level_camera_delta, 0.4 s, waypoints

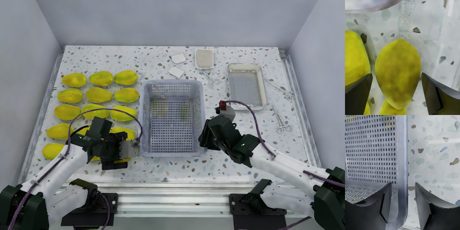R 129 865 380, -26 71 65, 94 33 1, 36. L -208 917 335, 42 88 21, 6 20 -98, 75. Camera 962, 0 87 49, 100 0 0

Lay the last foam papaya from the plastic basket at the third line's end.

R506484499500500500501 L500475492498500500501
